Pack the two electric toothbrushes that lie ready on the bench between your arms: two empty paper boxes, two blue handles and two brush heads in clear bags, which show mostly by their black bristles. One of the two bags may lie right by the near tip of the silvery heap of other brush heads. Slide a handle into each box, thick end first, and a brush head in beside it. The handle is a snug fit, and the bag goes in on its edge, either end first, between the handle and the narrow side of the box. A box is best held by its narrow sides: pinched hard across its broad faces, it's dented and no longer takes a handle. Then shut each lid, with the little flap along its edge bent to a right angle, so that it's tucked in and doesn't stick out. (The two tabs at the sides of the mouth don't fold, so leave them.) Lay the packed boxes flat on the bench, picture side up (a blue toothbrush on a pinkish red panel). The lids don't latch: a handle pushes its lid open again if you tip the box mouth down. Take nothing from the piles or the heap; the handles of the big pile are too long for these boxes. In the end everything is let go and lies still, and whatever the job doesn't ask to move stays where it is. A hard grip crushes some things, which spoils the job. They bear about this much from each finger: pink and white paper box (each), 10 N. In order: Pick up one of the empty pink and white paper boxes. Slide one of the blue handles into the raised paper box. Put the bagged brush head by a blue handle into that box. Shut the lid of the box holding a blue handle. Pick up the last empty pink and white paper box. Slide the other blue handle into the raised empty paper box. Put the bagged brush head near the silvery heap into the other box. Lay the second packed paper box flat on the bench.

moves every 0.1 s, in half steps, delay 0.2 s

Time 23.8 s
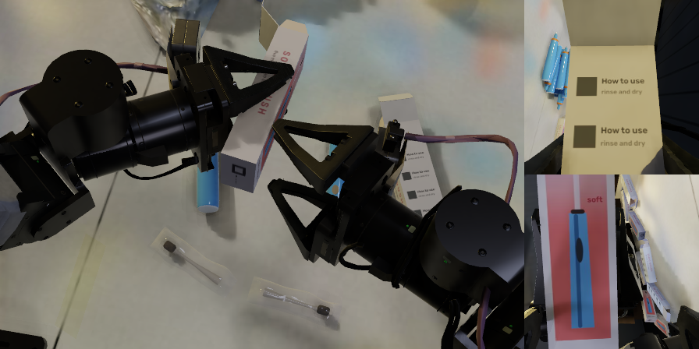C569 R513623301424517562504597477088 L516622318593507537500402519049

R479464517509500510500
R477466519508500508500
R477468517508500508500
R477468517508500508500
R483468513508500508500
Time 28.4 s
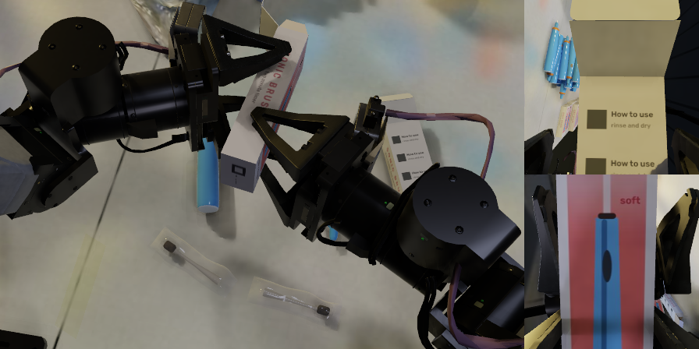C569 R508619305423512563500598481049 L515623322597506524501402520081

L505488486502522494500
L503490488502514494500
L501492490500508496500
L502496492500506498500
L502498494
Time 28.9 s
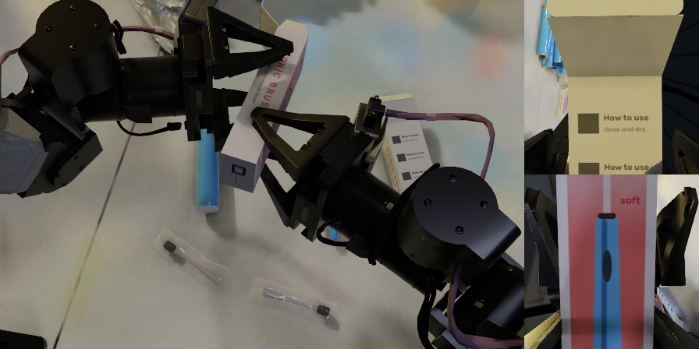C569 R508619305423512563500598481049 L516622321599502512499402518081

hold
hold
hold
hold
hold
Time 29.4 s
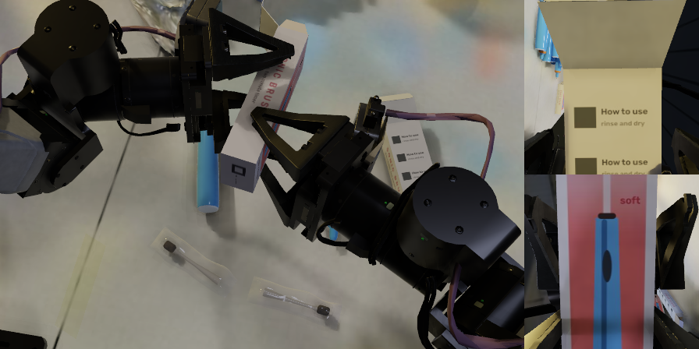C569 R508619305423512563500598481049 L516622320600501509499402518081

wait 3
L500502502500500500466
L500502502500500500466
L500502502500500500482
hold
hold
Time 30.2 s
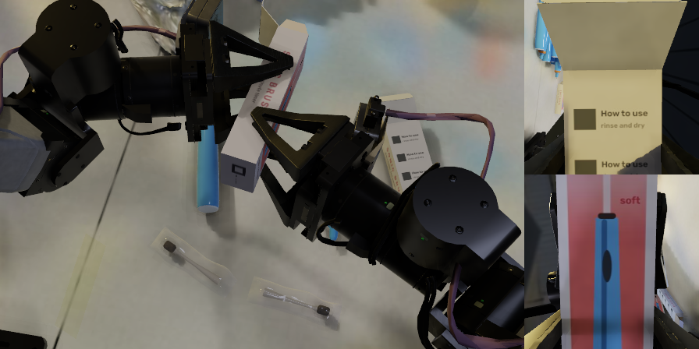C569 R508619305423512563500598481049 L516622320600501509499402519049

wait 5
R500500498500500500535
R500500500500500500535
R500500500500500500520
hold
hold
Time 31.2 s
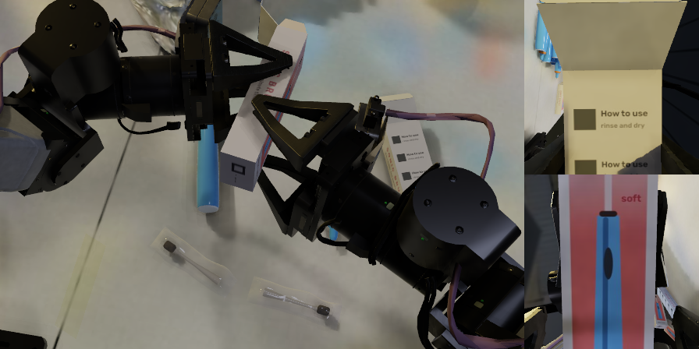C569 R508619305423512563500598481082 L516622320600501509499402519049

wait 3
R500502502
R500502504
R499502510
R499504518
R499504516
R499500518
R497498518
R497498520
